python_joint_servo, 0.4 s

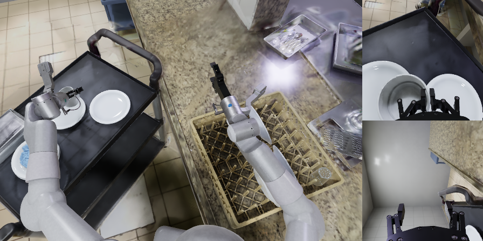R joints 64 14 -51 -82 133 -19 -31, 672 62 382, 88 47 -6, -1 -10 -99, 71. L joints -62 61 38 -49 -86 51 16, 591 655 207, 70 23 -67, 49 -84 22, 7. Camera 92 61 1041, 48 10 -87, 21 -98 0
right.servo_j([1.115, 0.249, -0.896, -1.428, 2.330, -0.339, -0.539])
right.gripper.move(0.071)
left.servo_j([-1.085, 1.061, 0.669, -0.855, -1.501, 0.887, 0.281])
left.gripper.move(0.007)

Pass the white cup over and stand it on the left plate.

left.servo_j([-1.163, 0.990, 0.770, -0.677, -1.324, 0.824, 0.246])
left.gripper.move(0.000)
